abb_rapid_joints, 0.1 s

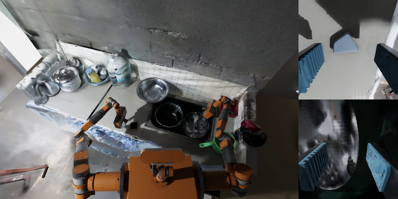R joints 149 -77 -56 -29 -4 94 -86, 609 -429 140, 3 33 -94, 86 -49 -15, 46. L joints -134 -69 145 -78 134 -94 -117, 510 287 191, -2 0 -100, -96 26 2, 61. Camera -116 37 1493, 56 1 -83, -1 -100 -2
T_ROB_R: MoveAbsJ [148.7,-76.7,-56.2,-28.8,-4.5,93.6,-86.2], vmax, fine, tool0;
T_ROB_R: g_MoveTo 46.4;
T_ROB_L: MoveAbsJ [-134.4,-69.4,144.7,-77.6,133.6,-93.6,-116.7], vmax, fine, tool0;
T_ROB_L: g_MoveTo 61.0;

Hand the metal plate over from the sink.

T_ROB_R: MoveAbsJ [148.4,-76.7,-55.8,-25.5,-4.5,90.2,-86.3], vmax, fine, tool0;
T_ROB_R: g_MoveTo 38.9;
T_ROB_L: MoveAbsJ [-136.2,-68.9,144.1,-79.4,132.0,-96.1,-117.9], vmax, fine, tool0;
T_ROB_L: g_MoveTo 60.9;
